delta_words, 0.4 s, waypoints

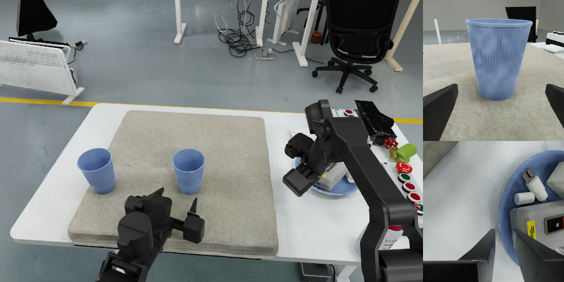R 283 571 498, 12 93 35, 76 -31 57, 17. L -73 555 406, 34 12 93, 94 -1 -34, 86. Camera 605, 1 67 74, 100 -2 0

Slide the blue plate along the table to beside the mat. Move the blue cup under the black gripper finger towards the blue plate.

R right 13 down 57 away 15 tipaway 0 open 1 L right 24 down 12 away 73 tipaway 0
